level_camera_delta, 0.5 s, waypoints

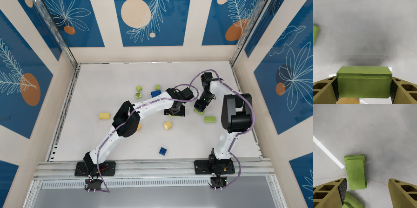R 270 895 530, -3 100 9, 57 -6 82, 55. L 104 894 475, 8 98 20, 99 -6 -10, 64. Camera 939, 0 86 52, 100 0 0

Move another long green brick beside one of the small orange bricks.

R501502485489495497499 L493506500501487507494
